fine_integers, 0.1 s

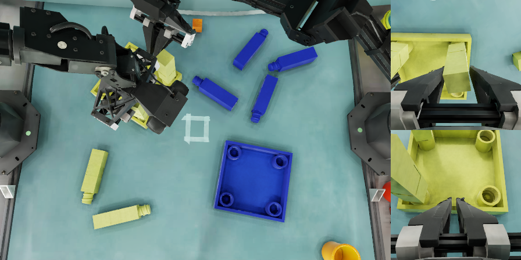R 195 104 44, -64 38 -67, 51 86 1, 5. L 50 128 115, 0 0 -100, -85 52 0, 32. Camera -131 7 668, 21 -1 -98, 0 -100 1
19466,10444,4438,-6027,-22430,-2835,455,4961,12819,11465,15361,-27359,47,3217

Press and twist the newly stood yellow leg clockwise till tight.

19504,10108,3053,-6190,-22556,-2571,448,4981,13249,10522,14796,-27748,-366,1924
